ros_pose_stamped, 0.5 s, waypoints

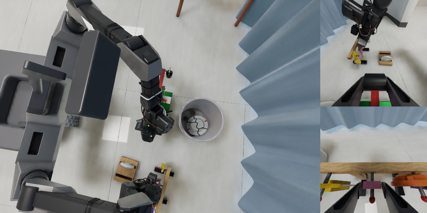R 392 -347 166, 49 -6 -87, -12 -99 0, 39. L 310 -120 284, -5 -63 -77, -100 7 0, 36. Camera 365 -89 1080, -2 16 -99, 99 15 0
right_pose: {position: {x: 0.3917, y: -0.3472, z: 0.1664}, orientation: {x: 0.965, y: -0.059, z: 0.257, w: 0.014}}
right_gripper: {position: 0.0388}
left_pose: {position: {x: 0.3100, y: -0.1198, z: 0.2839}, orientation: {x: 0.642, y: -0.688, z: 0.229, w: 0.249}}
left_gripper: {position: 0.0360}

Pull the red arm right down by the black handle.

right_pose: {position: {x: 0.3598, y: -0.3284, z: 0.2088}, orientation: {x: 0.962, y: -0.056, z: 0.267, w: 0.008}}
right_gripper: {position: 0.0470}
left_pose: {position: {x: 0.3102, y: -0.1207, z: 0.2798}, orientation: {x: 0.640, y: -0.688, z: 0.232, w: 0.253}}
left_gripper: {position: 0.0000}
